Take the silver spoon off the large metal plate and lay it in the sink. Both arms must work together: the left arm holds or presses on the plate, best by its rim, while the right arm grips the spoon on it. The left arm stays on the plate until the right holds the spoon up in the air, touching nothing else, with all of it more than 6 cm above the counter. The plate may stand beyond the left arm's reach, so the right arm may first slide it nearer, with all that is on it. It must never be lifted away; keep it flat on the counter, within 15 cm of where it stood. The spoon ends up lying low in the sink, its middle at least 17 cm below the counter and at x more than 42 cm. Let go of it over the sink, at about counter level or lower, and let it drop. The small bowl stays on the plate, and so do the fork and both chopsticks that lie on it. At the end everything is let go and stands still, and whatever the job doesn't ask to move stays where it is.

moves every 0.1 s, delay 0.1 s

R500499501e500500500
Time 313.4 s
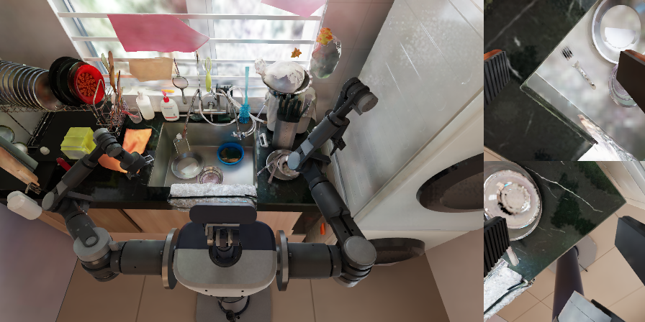C557 R589722411501600500574500432074e558706386 L386775415498595531573480565074e324730352

R499499505500498499500e502500500 L499497502
R497497509501496498500e503501501 L499497502
R496495512502495497500e504500501 L499498502
R495493516503494496500e504500501
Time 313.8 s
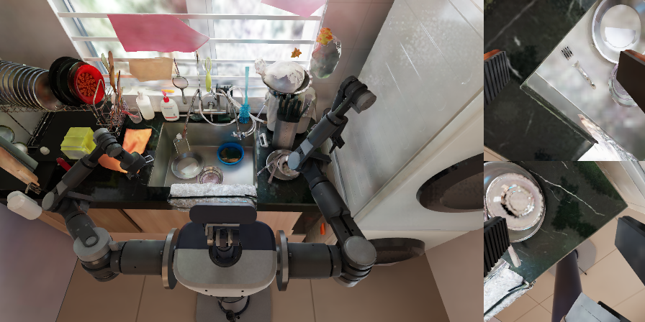C557 R588720415503600503576499435074e558705386 L386775415498595531573480565074e324730352

R493492518503492496500e506499501
R490492519503491496500e507499502
R488492521504490495500e508499502
R486492520503490494500e508499502
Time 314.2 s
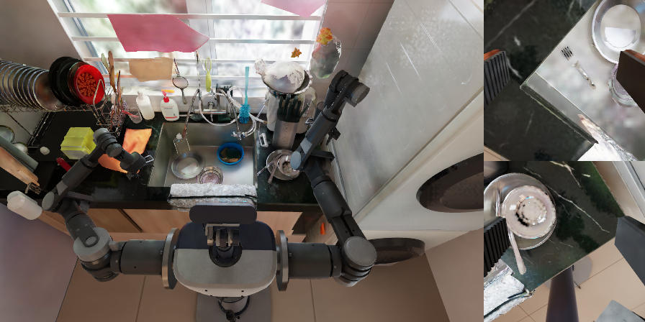C557 R583716423509599510583498445074e561705386 L386775415498595531573480565074e324730352

R483494519502490494500e510498502
R481496518501489495500e511498502
R480499515500488495500e511497502
R480502511498489495500e511497502
